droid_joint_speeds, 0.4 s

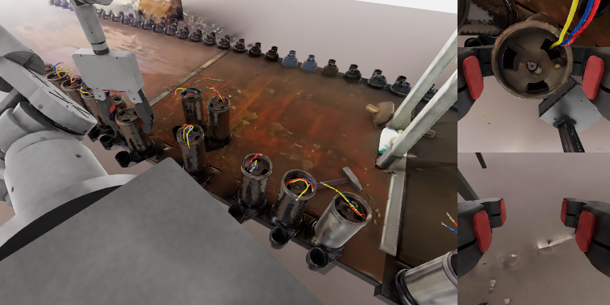R joints 68 -95 83 75 -66 -11 -116, 486 -427 -223, 75 -3 -66, -3 -100 2, 106. L joints -118 31 144 -97 -117 67 -19, 296 766 135, -1 0 -100, 59 -81 0, 88. Torso joints 562. Base. Head 46 48. Camera 120 44 698, 46 48 -74, 72 -69 0

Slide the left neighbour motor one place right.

[0.00, 0.00, 0.00, 0.00, 0.00, 0.00, 0.00, 0.00, 0.06, 0.06, -0.10, -0.20, 0.01, -0.04, -0.18, 0.17, 0.000, 0.000, 0.000, -0.005, 0.00, 0.00]
